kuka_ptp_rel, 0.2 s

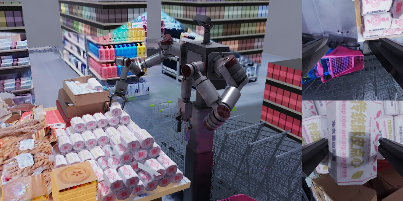R joints 148 -58 -114 -81 51 99 -50, 502 -266 235, 34 23 -91, 94 -11 32, 79. L joints 34 47 -66 -114 -80 129 -69, 323 461 329, 2 -3 -100, 0 -100 3, 82. Camera 938 1675 1020, -32 -88 -34, -94 34 0

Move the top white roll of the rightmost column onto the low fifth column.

R: PTP_REL {A1 0.01, A2 0.05, A3 0.07, A4 0.02, A5 0.04, A6 -0.05, A7 0.05}
R: GRIP(37.7)
